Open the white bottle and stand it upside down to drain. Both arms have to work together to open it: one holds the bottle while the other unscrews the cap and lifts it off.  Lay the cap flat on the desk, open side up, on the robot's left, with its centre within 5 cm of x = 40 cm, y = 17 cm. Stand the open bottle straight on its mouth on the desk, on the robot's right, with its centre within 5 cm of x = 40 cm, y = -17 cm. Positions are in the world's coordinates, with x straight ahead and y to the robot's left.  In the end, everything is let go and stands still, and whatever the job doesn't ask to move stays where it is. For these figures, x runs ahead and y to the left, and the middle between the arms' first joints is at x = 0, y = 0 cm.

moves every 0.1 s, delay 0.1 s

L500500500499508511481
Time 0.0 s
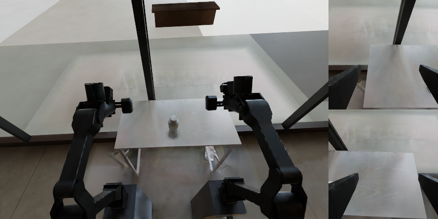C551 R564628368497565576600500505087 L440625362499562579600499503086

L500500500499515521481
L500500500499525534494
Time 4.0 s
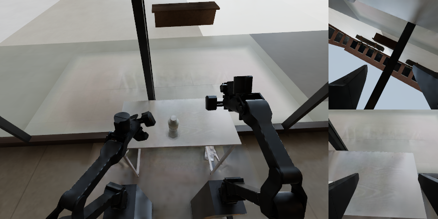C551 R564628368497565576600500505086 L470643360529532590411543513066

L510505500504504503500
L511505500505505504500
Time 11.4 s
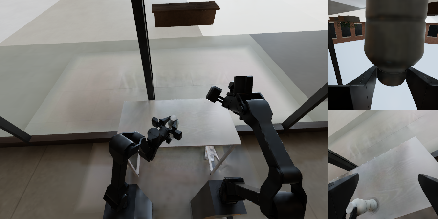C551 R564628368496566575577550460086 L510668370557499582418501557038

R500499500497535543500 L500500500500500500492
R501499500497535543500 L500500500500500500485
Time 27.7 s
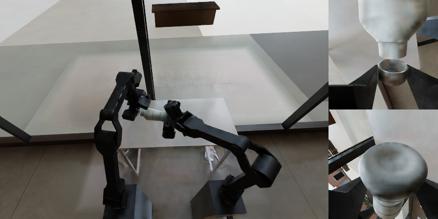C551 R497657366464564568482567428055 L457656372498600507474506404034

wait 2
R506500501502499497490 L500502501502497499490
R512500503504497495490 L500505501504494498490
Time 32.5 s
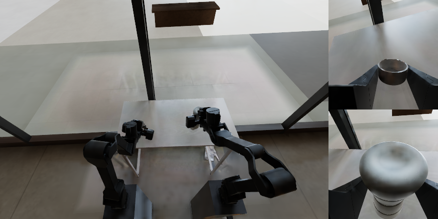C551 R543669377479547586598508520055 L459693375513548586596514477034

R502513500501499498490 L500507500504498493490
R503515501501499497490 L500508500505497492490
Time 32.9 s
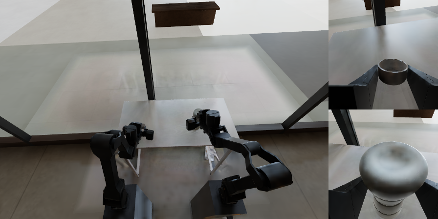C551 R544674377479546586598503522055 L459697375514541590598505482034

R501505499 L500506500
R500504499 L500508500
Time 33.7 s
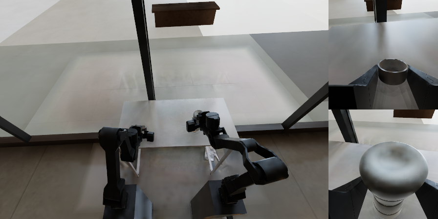C551 R544677377479546586598502522055 L459702375514540590599502484034

R500502500 L500505500
R500502500 L500504500
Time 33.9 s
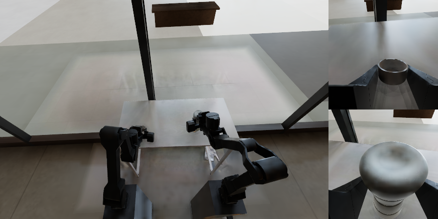C551 R544677377479546586598502522055 L459703375514540591599502484034

R500503499 L500504500
R499502499 L500503501
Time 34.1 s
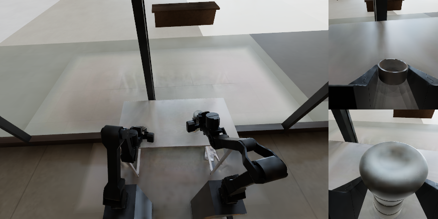C551 R544677377479546586598502522055 L459704375514540591599502484034

R500502499 L500503501
L500503501
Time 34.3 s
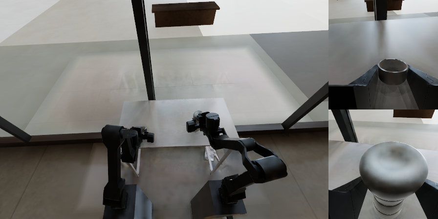C551 R544678377479546586598502522055 L459705375514540591599502484034

L500504500
L500505500
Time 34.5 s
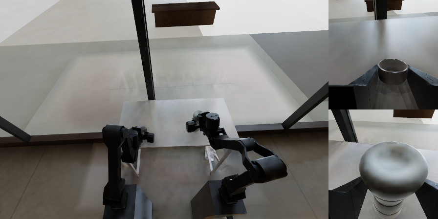C551 R544678377479546586598502522055 L459706375514540591599502484034

L500504500
L500504500
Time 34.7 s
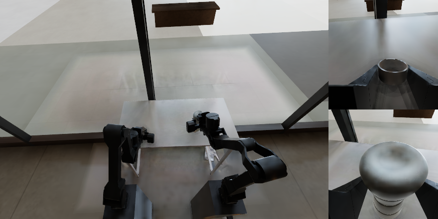C551 R544678377479546586598502522055 L459707375514540591599502484034

L500503500
hold
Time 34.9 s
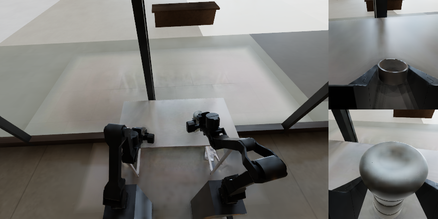C551 R544678377479546586598502522055 L459707375514540591599502484034

hold
hold
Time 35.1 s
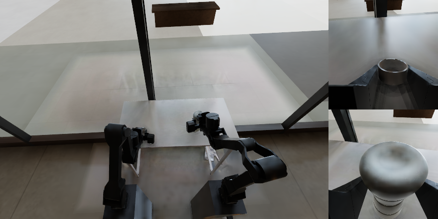C551 R544678377479546586598502522055 L459707375514539591599501484034

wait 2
R499500500500499500532 L500500501500500500534
R500500500500500500532 L500500500500500499534
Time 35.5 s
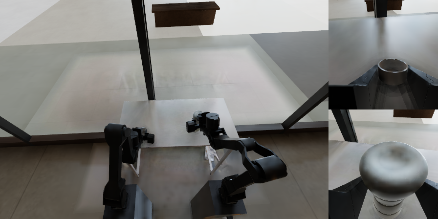C551 R544678377479546586597502522063 L459707375514539591599501484042

R500501500500500500523 L500501500500500500524
hold
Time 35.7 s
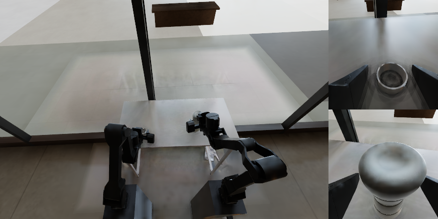C551 R544678377479546586597502523087 L459707375514539591599501484068

hold
hold
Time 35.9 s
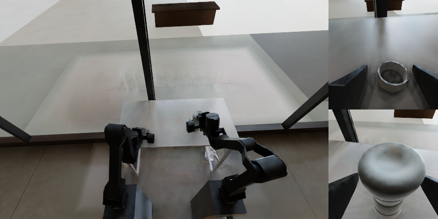C551 R544678377479546586597502523087 L459708375514539591599501484066

hold
hold
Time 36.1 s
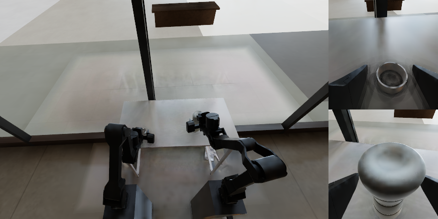C551 R544678377479546586597502523087 L459708375514539591599501484066

R501496495 L500494499
R502493491 L500488498
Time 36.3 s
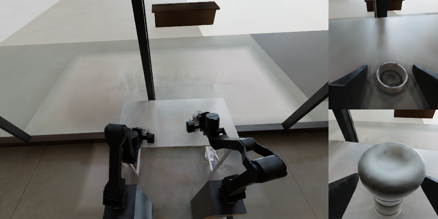C551 R544677376479546586597502523087 L459707375514539591599501484066

R503492490 L500488498
R503492490 L499489497
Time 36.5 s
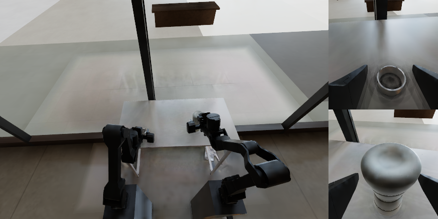C551 R545676374479546586597502523087 L459704375514539591599501484066

R504492489 L499488496
R504492489 L499487495
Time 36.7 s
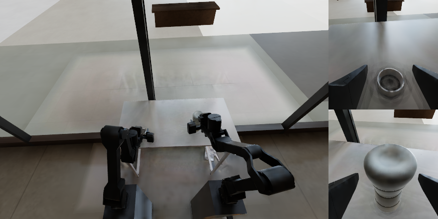C551 R545674372479546586597502523087 L459702374514539591599501484066

R504491488 L499487495
R504491488 L499488494
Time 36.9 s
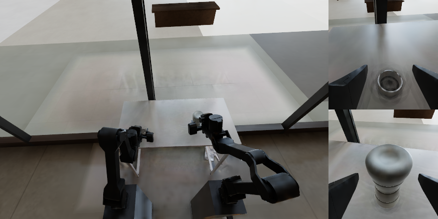C551 R546672370479546586597502522087 L459699373514539591599501484066

R502494492 L499492496
R502494492 L500492495
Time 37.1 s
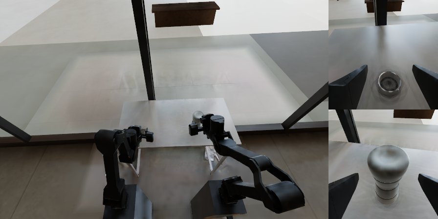C551 R547671368479546586597502522087 L458697372514539591599501484066

R503492490 L500490494
R504491489 L499488493
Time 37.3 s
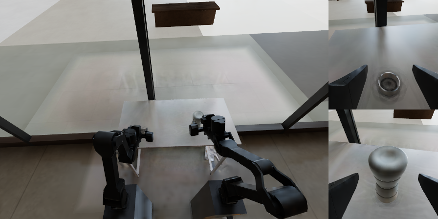C551 R547670367479546586597502522087 L458696372514539591599501484066

R504492488 L499488493
R503491488 L498488493
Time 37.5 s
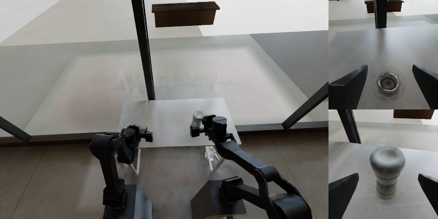C551 R548667364479546586597502522087 L458693370514539591599501484066

R502494492 L499493495
R503495492 L499492494
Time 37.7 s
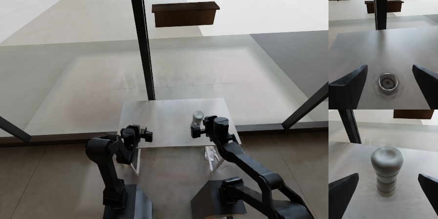C551 R548666362479546586597502522087 L458691369514539591599501484066

R503492490 L499490493
R504492488 L499489492
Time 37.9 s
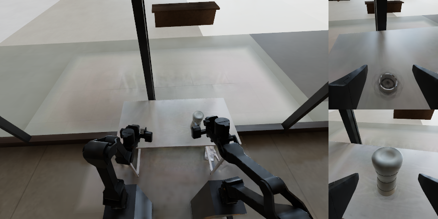C551 R549665360479546586597502522087 L458689368514539591599501484066

R503492490 L499491493
R501495495 L500495496
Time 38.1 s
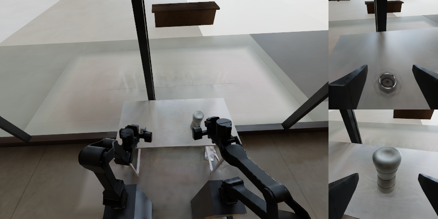C551 R549664358479546586597502522087 L458687367514539591599501484066

R500498499 L500499498
hold
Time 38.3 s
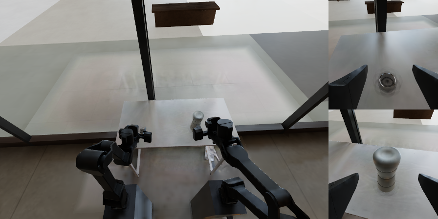C551 R549663358479546586597502522087 L457686366514539591599501484066

hold
hold
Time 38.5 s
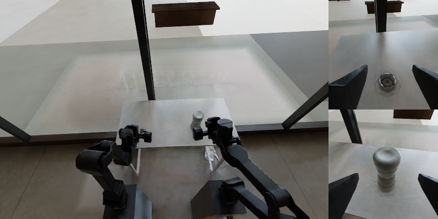C551 R549663358479546586597502522087 L457686366514539591599501484066

hold
hold
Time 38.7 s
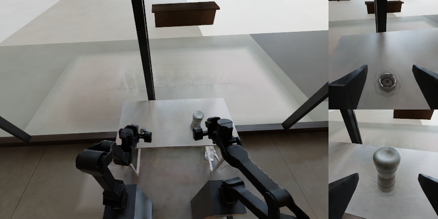C551 R549663358479546586597502522087 L457686366514539591599501484066

hold
hold
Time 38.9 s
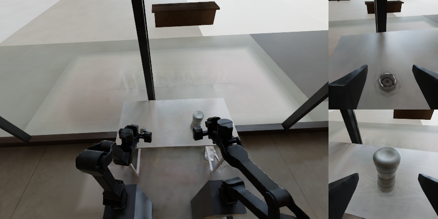C551 R549663358479546586597502522087 L457686366514539591599501484066

hold
hold
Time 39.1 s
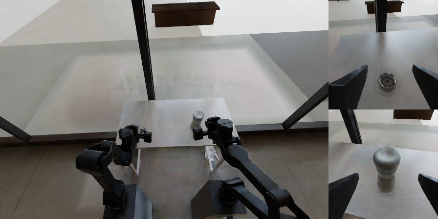C551 R549663358479546586597502522087 L457686366514539591599501484066

hold
hold
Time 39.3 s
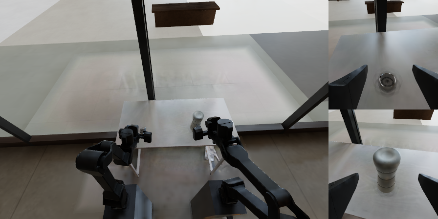C551 R549663358479546586597502522087 L457686366514539591599501484066

hold
hold
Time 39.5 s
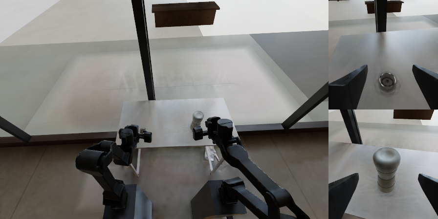C551 R549663358479546586597502522087 L457686366514539591599501484066

done
